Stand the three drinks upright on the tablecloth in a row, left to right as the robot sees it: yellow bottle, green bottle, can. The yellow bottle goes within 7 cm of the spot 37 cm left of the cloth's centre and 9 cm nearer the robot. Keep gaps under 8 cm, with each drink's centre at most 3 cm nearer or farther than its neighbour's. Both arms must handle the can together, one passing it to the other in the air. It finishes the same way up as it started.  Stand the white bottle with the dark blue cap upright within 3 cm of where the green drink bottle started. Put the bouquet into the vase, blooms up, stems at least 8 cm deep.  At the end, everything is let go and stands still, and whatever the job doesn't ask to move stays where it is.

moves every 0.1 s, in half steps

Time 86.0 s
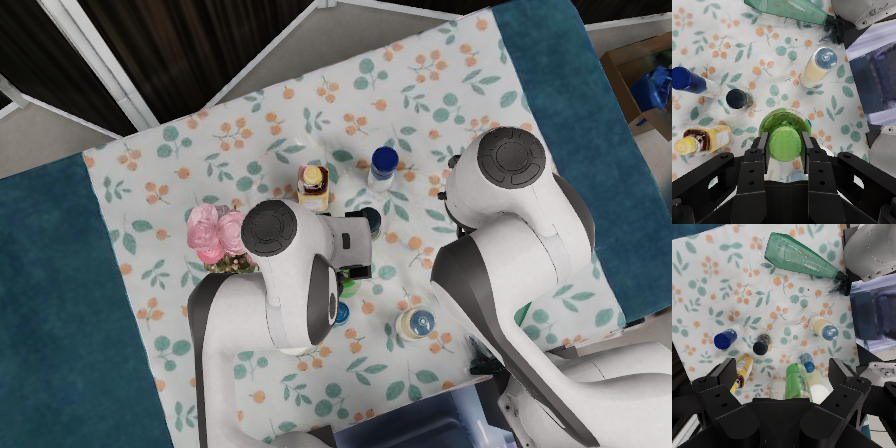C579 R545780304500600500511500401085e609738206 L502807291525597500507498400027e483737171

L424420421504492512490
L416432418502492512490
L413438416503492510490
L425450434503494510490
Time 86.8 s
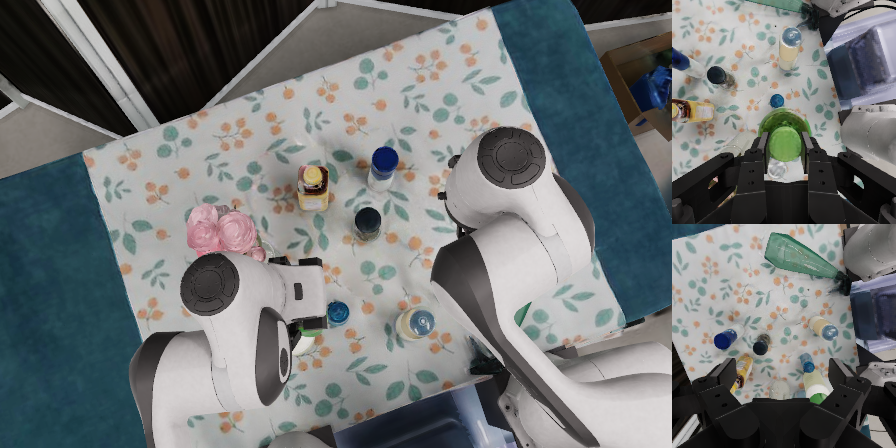C579 R545780304500600500511500401085e609738206 L486796273525597500508498400027e483746155

L419488427505494510490
L414494423505494510490
L406498418503494510490
L418498429503494510490
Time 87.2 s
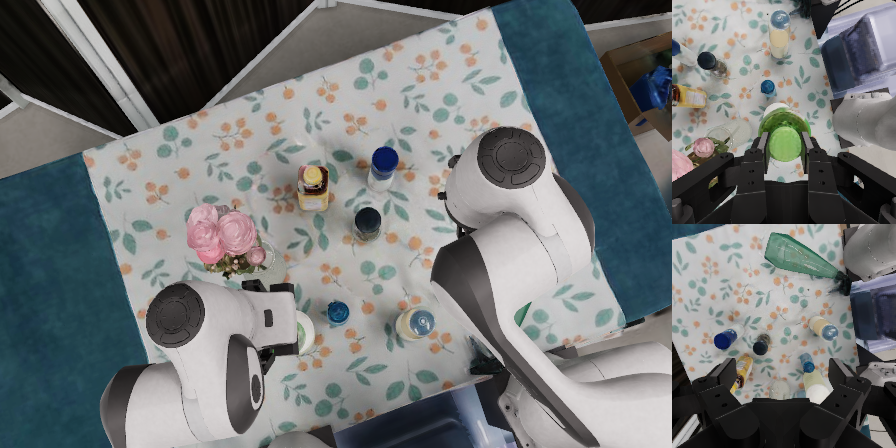C579 R545780304500600500511500401085e609738206 L476796265525597500508498400027e484751150

L416504435503494510490
L413510438503494510490
L403518436503494510490
L417514444503494510490
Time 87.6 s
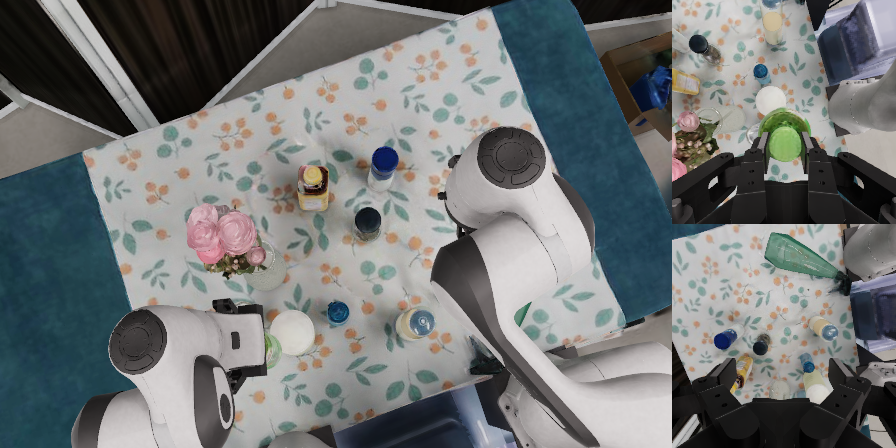C579 R545780304500600500511500401085e609738206 L466798259524597501508499400027e485754147

L417522450501494509490
L414528457501494509490
L405538463501494509490
L419530472503494510490
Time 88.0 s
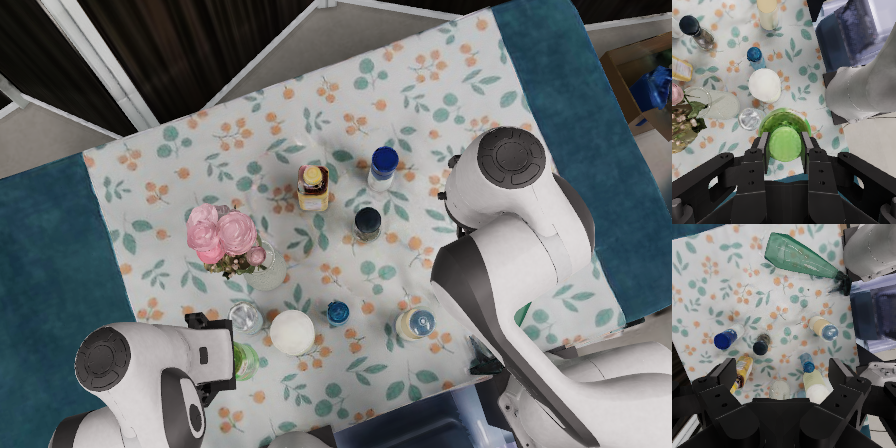C579 R545780304500600500511500401085e609738206 L456803255525597501509499400027e486755146

L422540486503494510490
L425550500500496511490
L420562507498496510490
L429552504496496509490
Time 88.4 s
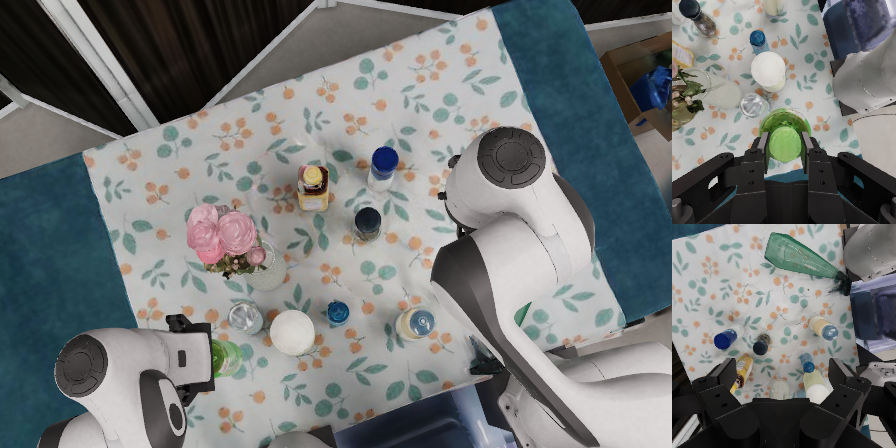C579 R545780304500600500511500401085e609738206 L449811256525597504509501400027e484754147

L438556514496496509490
L446560524496496511490
L446568533496496511490
L454554523496496511490
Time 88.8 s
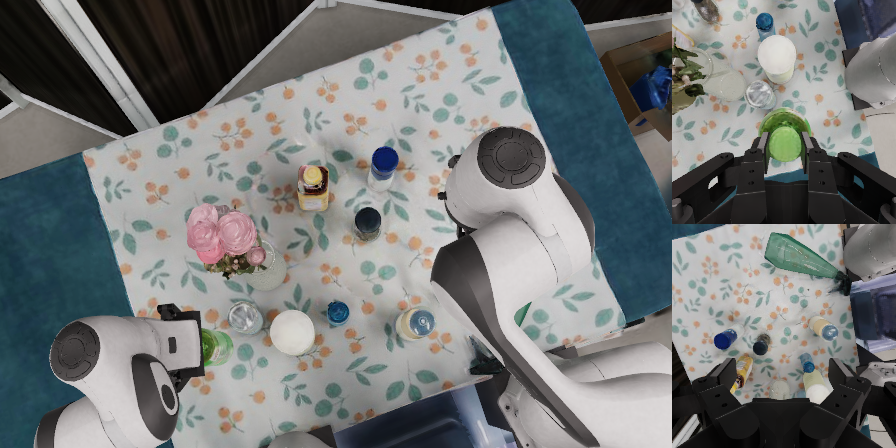C579 R545780304500600500511500401085e609738206 L444821261525597504510502401027e482749152

L463560524494498509490
L469562529496498509490
L472566532498500510490
L476552523496500509490
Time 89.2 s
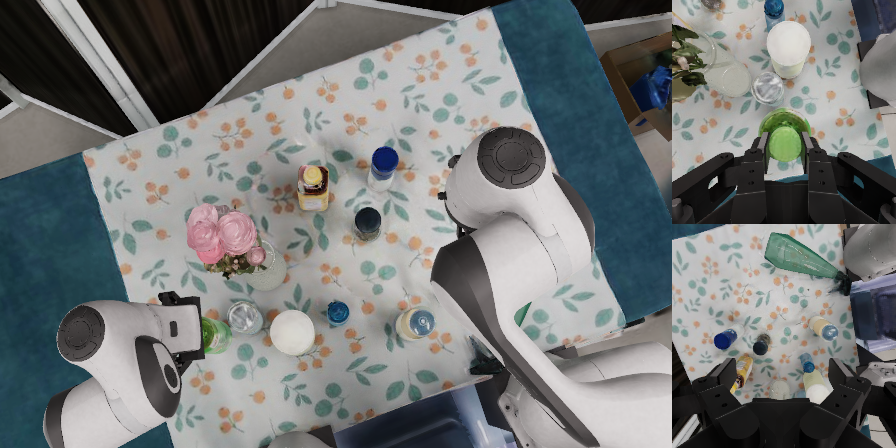C579 R545780304500600500511500401085e609738206 L443831267525597504511501401027e479744159

L476550512496500509490
L475542503496500509490
L475538499498500510490
L476532495499500508490
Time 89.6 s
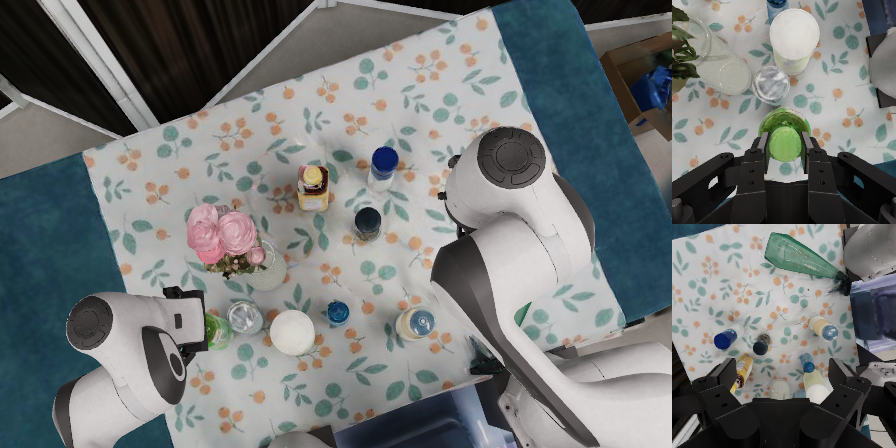C579 R545780304500600500511500401085e609738206 L442839269524597502511500401027e477741164

L478526496499500508490
L478520496501500509490
L478516496501502509490
L478514496501502509490
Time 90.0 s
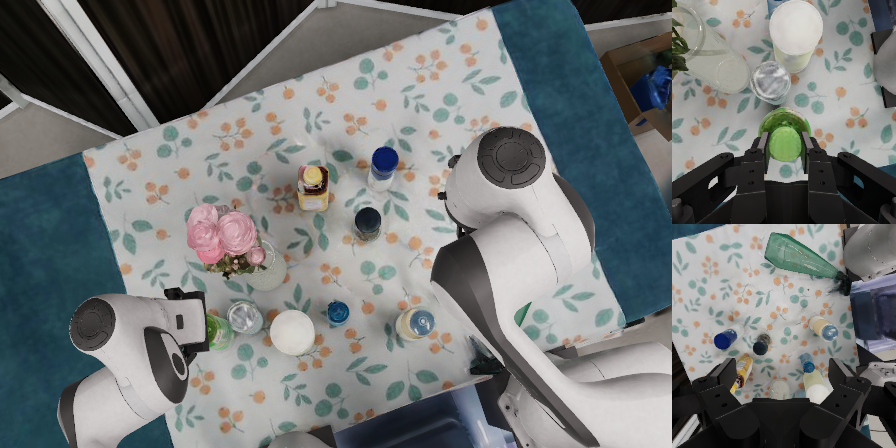C579 R545780304500600500511500401085e609738206 L442843269524597503512500401027e476740166

L481514495499502508490
L481514495499502508490
L481510495499502508490
L480506496499502508490
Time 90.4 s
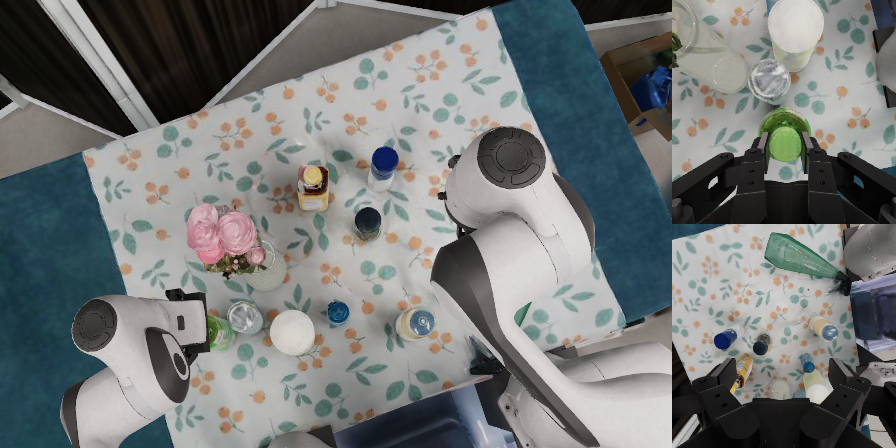C579 R545780304500600500511500401085e609738206 L442845268525597503511500401027e476739167

L480500496499500508490
L480498496499500508490
L480498496499500508490
L480498496499500508490
L480498496499500508490
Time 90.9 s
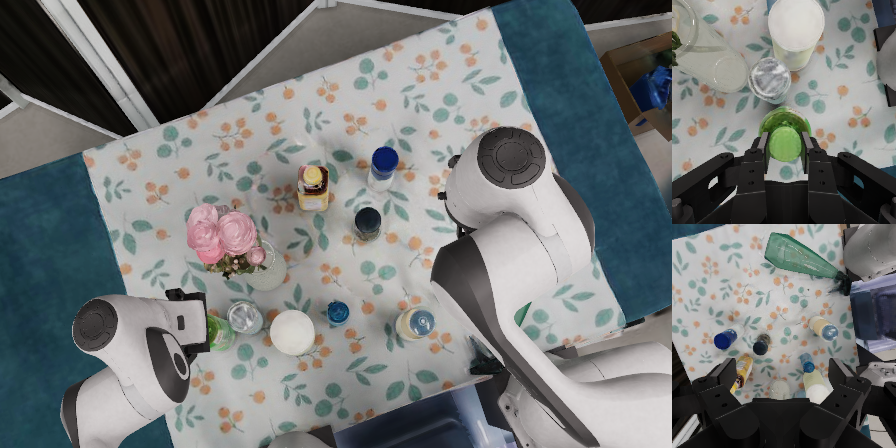C579 R545780304500600500511500401085e609738206 L442846269524597503511500401027e476739167

L483498495499500508490
L484498496500500506490
L489498496
L493498497
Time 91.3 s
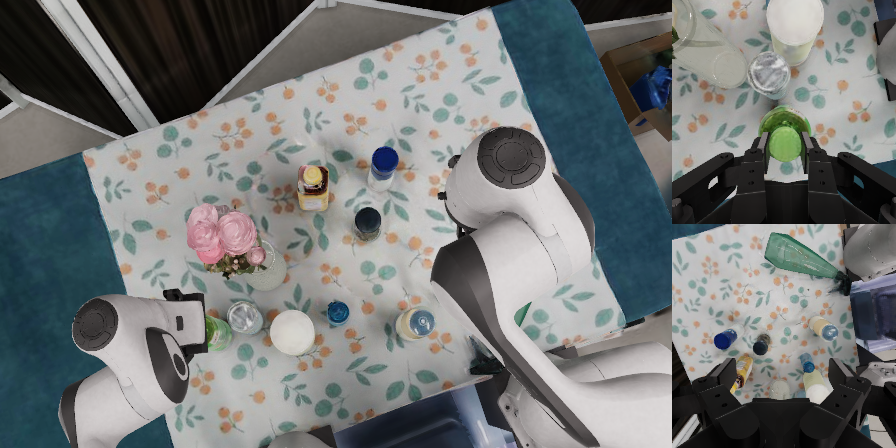C579 R545780304500600500511500401085e609738206 L440846268522597502510500401027e476739167

L493498497
L494498498
L494498498499498504535
L494498498499498504535
L494498498499498504535
